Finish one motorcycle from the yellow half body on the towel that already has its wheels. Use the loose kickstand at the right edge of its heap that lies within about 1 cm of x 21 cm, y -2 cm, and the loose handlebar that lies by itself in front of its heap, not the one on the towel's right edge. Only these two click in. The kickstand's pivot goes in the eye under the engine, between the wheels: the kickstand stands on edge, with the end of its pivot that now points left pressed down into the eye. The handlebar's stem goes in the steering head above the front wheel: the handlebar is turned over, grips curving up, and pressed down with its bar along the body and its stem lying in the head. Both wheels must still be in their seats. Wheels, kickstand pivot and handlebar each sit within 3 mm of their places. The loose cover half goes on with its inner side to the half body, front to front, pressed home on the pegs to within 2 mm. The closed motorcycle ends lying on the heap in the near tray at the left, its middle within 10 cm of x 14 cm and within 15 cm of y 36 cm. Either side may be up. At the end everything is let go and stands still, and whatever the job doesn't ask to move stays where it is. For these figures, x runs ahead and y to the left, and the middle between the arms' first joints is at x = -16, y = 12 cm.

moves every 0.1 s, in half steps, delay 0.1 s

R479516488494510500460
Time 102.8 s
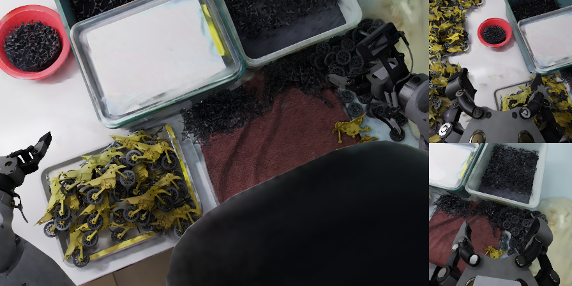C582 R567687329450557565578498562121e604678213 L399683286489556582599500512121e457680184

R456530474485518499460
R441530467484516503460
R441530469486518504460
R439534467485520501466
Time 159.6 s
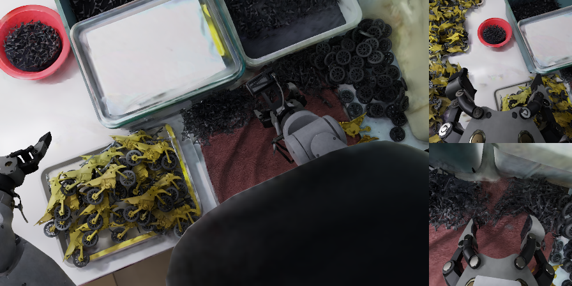C582 R533729316479580556584485553099e604681227 L399683286489556582599500512121e457680184

R501496503
hold
hold
hold
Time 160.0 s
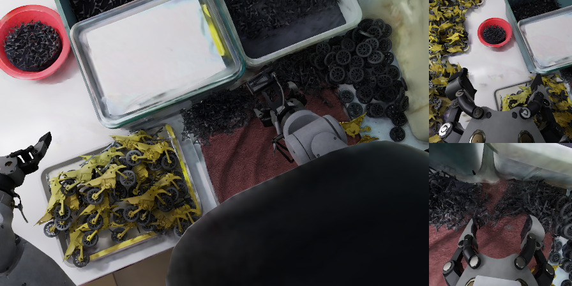C582 R533729317479580556584485552099e604681227 L399683286489556582599500512121e457680184

hold
R500502500
R499502502
R501502503
hold
R501504503
R500506500
R500506500
R500506500
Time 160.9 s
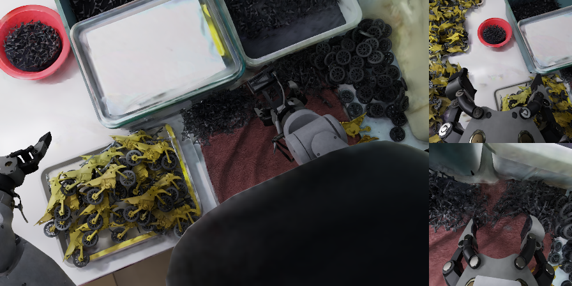C582 R534729317479580556584485552099e604681227 L399683286489556582599500512121e457680184

R500506500
R498506499
R498506499
R499506497
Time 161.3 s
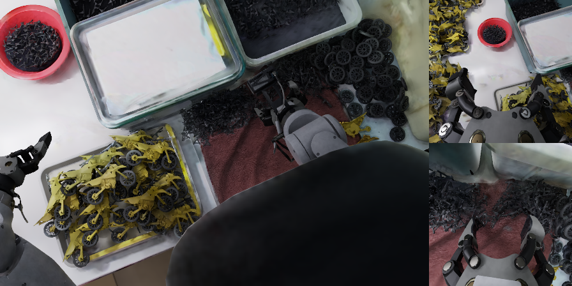C582 R534730317479580557584485552099e604681227 L399683286489556582599500512121e457680184

R499506497
R499506497
R499506497
R499506497
R499506497
R499504496
R499504496
R499504496
R501504496
R501504496
R501504496
R501504496
R501504498
R501504498
R499502496
R499500496
R499500496
R499502496
R499502496
R499502496
R499502497
R499502497
R499502497
R499502497
R499502497
R499502497
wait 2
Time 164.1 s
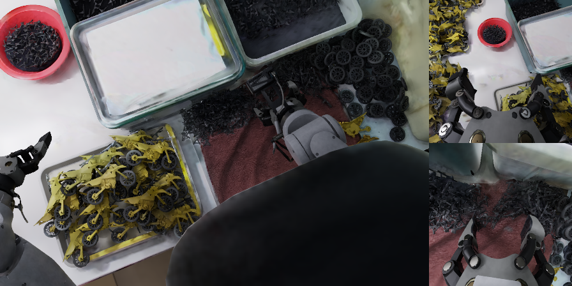C582 R533730317479580556584485553099e604681227 L399683286489556582599500512121e457680184

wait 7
R500500500
hold
hold
R498500499
R496500499
R496498499
hold
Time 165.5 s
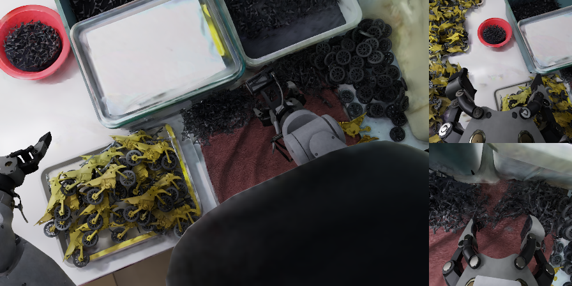C582 R533730317479580556584485553099e604681227 L399683286489556582599500512121e457680184

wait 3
R500500500
hold
hold
R500502500
R498502499
R498500499
R498500499
R496500499
hold
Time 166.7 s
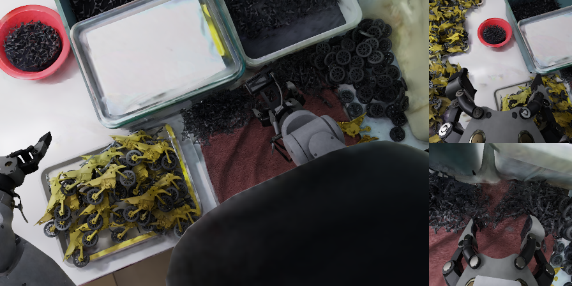C582 R532730317479580556584485553099e603681227 L399683286489556582599500512121e457680184

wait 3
R502500501
R503500503
R503500503
R503500505
R503500505
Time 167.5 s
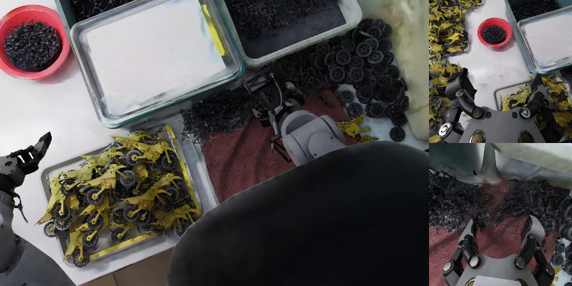C582 R532730317479580556584486553099e603681227 L399683286489556582599500512121e457680184

R503502505
R503502503
R503502503
R503502503
R503502503
R503502503
R503502503
R503502503
R503502503
R503502503
R503502503
R503502503
R503502503
R503502503
R501498503
R502494501
R502494501
R503494503
R503494505
R503494505
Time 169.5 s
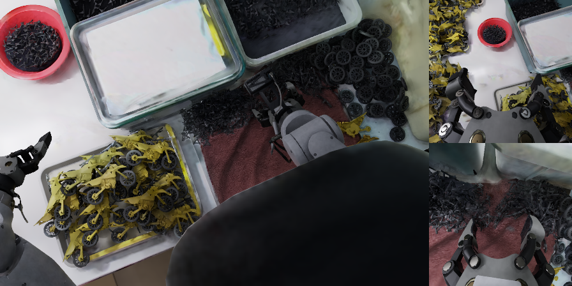C582 R532730316479581555584486553099e603681228 L399683286489556582599500512121e457680184

R503494505
R503494505
R503494505
R503494505
R501496504
R499496504
R499496504
R499496504
R497498501
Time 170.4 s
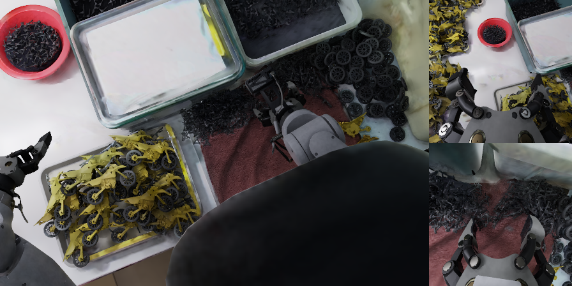C582 R533730317479580556584485553099e604681228 L399683286489556582599500512121e457680184

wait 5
R498502499
hold
R500504500
R500504500
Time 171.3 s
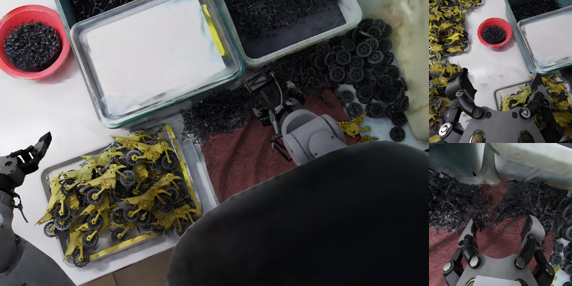C582 R532730317479580556584485553099e603681228 L399683286489556582599500512121e457680184

R500504500
hold
R500504500
R500504500
hold
R501504498
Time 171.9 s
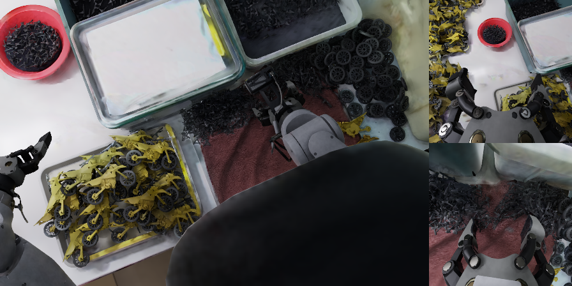C582 R532730317479580556584485552099e603681228 L399683286489556582599500512121e457680184

R501504498
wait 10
R501502498
R499500497
hold
hold
R497500497
R497500497
R495500496
R495500496
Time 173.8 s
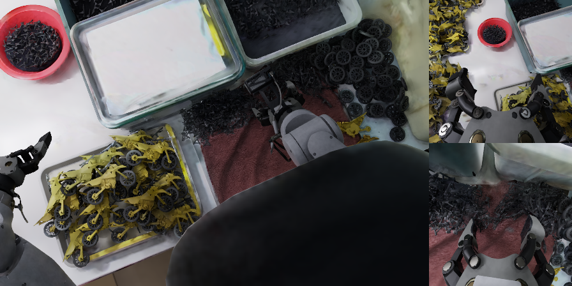C582 R532730317479580556584485552099e603681228 L399683286489556582599500512121e457680184

R497500497
R496500499
R496500499
R496500499
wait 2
R496498499
R496498499
R496498499
R496498499
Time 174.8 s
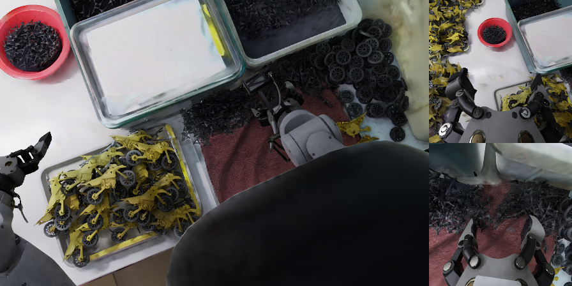C582 R532730317479580556584485552099e603682228 L399683286489556582599500512121e457680184

R496496501
R494496500
R494496500
R494496500
R494496500
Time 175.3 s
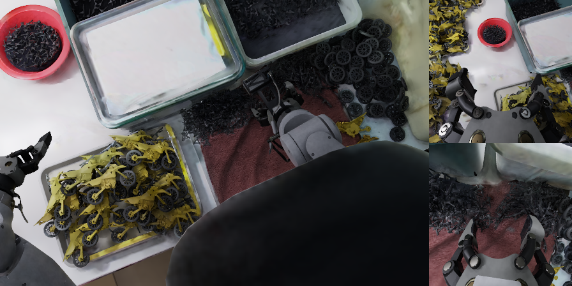C582 R532730317480580556584485552098e602682228 L399683286489556582599500512121e457680184

R494496500
R494496500
R494496500
R494496500
R494496500
R494496500
R494496500
R494496500
R494496500
R494496500
R494496500
R497496501
R503498503
R503490503
R501482504
R497478509504498499500
R493480515506496496500
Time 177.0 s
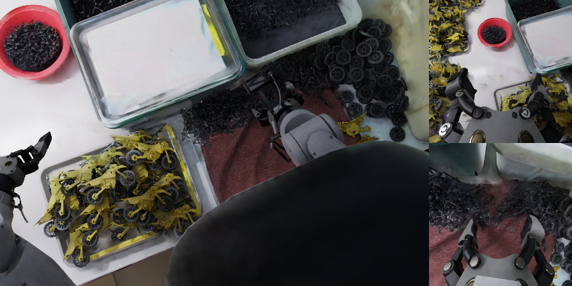C582 R531728317479580555583485553098e602682229 L399683286489556582599500512121e457680184

R493484515506494494500
R490486516506494494500
R495490513506496494500
R497492514506498496500
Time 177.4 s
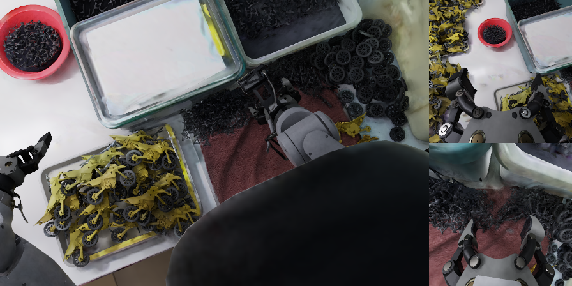C582 R530727318480580557581481556099e602682231 L399683286489556582599500512121e457680184

R498494512504498495500
R500498513
R501498511
R503498510
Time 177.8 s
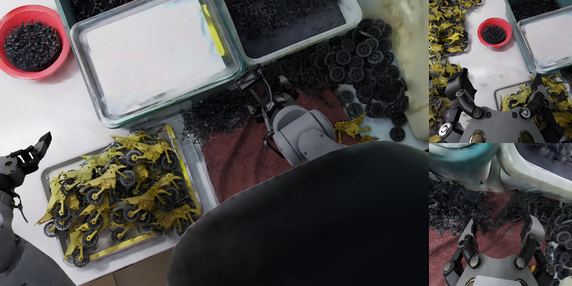C582 R529727319481580557579478557099e601682232 L399683286489556582599500512121e457680184

R502496507
R502494507
R502494507
R502494507
R503496505
R503496505
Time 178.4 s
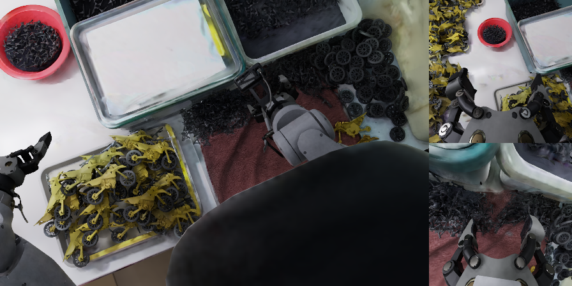C582 R529727320481579558579478557099e601682233 L399683286489556582599500512121e457680184

R503498503
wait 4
R500500500
R499502502
R499504502
R499504502
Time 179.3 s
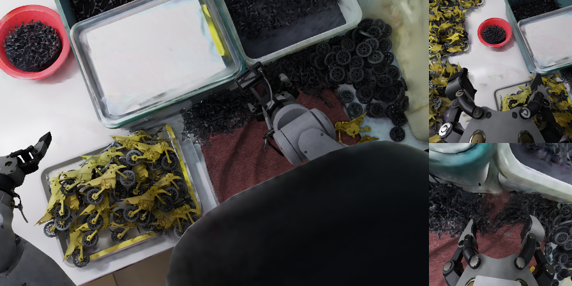C582 R529727320481579558580477556099e601682233 L399683286489556582599500512121e457680184

R500506500
R500506500
R500506500
R500508500
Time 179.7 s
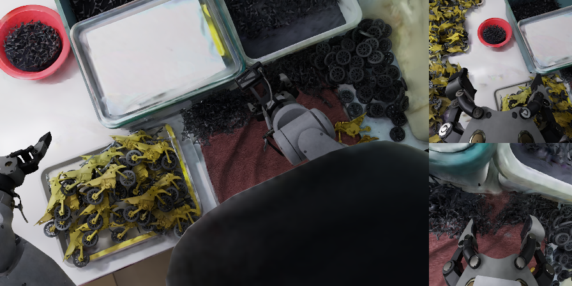C582 R529727321481579558580477556099e601682233 L399683286489556582599500512121e457680184

R500508500
R500508500
R500508500
R500508500
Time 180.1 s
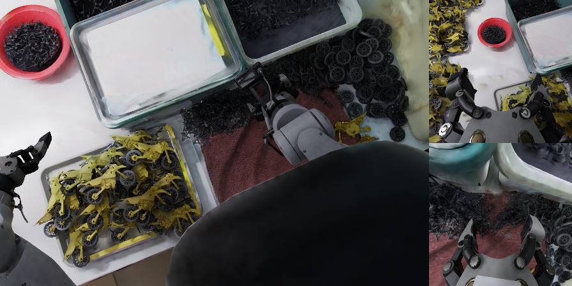C582 R529728321481579558580478556099e601682233 L399683286489556582599500512121e457680184

R501506498
R501504498
R501504498
R501504498
R503504499
R501504498
R501504498
R501504498
R502504501
R502504501
R501504498
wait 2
R503504499
R503504499
R503504497
R503504497
R503504497
R502504494
R502504494
R503504492
R503504492
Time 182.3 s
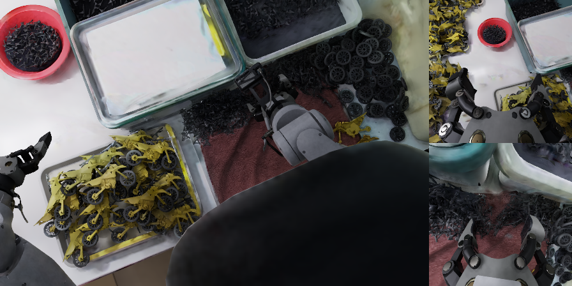C582 R529728320481579559580477556099e601682232 L399683286489556582599500512121e457680184

R503502492
R503502492
R500502494
R499502496
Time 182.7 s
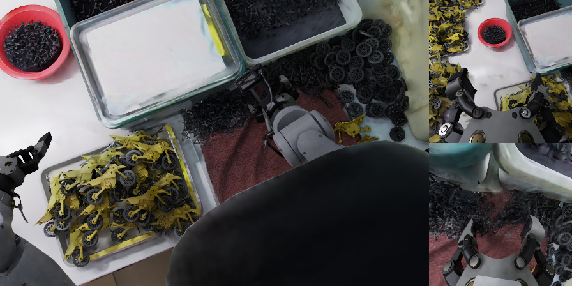C582 R529728320482579559580477556099e601682232 L399683286489556582599500512121e457680184

R499502497
R499502497
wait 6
R499500497499502502500
R499500496
R499502496499504502500
R501502496497506501500
hold
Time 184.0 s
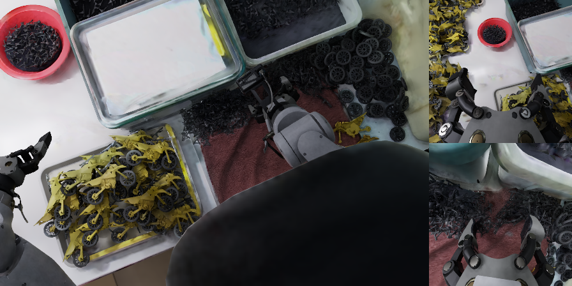C582 R530729319482579559581478554099e601682231 L399683286489556582599500512121e457680184

R499502496497504501500
R499500496
R501500496499506502500
R501502496499506502500
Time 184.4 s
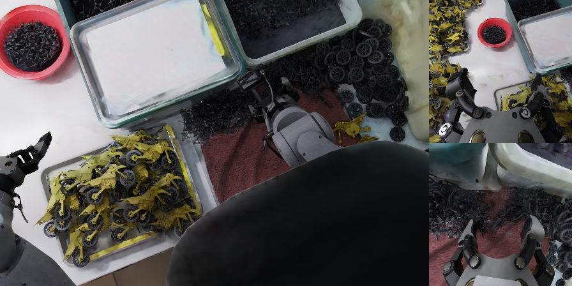C582 R530729319483579558582479553099e600682231 L399683286489556582599500512121e457680184

hold
R501502496497504501500
R501502496497506501500
R501502496497506501500
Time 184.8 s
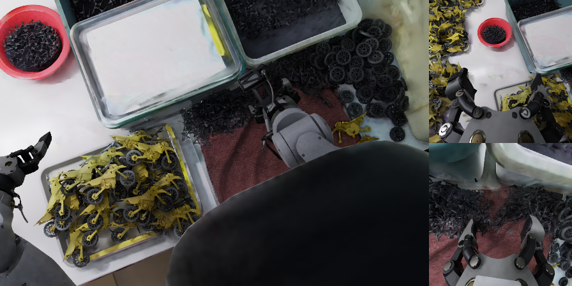C582 R530729319484580558584480550099e600683230 L399683286489556582599500512121e457680184

R501502496
R501502496499506502500
R501502496499506502500
R501502496497506501500
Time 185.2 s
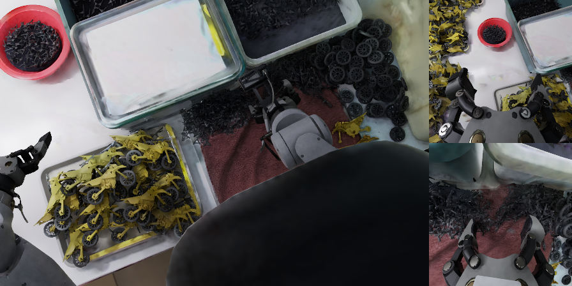C582 R531729318486580559586481547099e599683229 L399683286489556582599500512121e457680184

R501502496
R501502496497504503500
R501502496499506504500
R501502496499506502500
